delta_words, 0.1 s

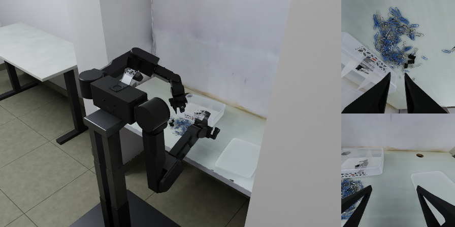R 228 1094 1461, 61 36 71, 76 -1 -65, 99. L 50 1111 1644, 6 99 11, -97 9 -24, 31. Camera 1214, 0 56 83, 100 0 0

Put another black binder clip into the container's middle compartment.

R close 1 L left 20 down 15 near 16 tipnear 3 cw 8 tipleft 2 open 1
